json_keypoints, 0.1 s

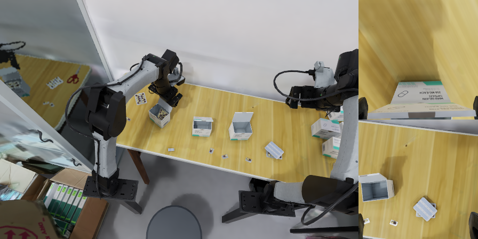R 276 -349 310, 46 2 -89, 1 -100 -2, 98. L 383 124 119, 16 -12 -98, -61 -79 0, 96. Camera -156 41 862, 51 2 -86, 9 -100 2
{"right": {"points": [220.8, -352.1, 416.2, 275.8, -290.1, 311.2, 276.8, -408.2, 308.5]}, "left": {"points": [364.1, 138.8, 236.9, 347.6, 78.2, 119.5, 418.2, 169.8, 119.2]}}

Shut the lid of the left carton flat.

{"right": {"points": [220.7, -352.0, 416.3, 275.7, -289.9, 311.3, 276.8, -408.1, 308.6]}, "left": {"points": [363.2, 137.7, 234.6, 345.4, 78.7, 116.3, 416.0, 171.5, 116.8]}}
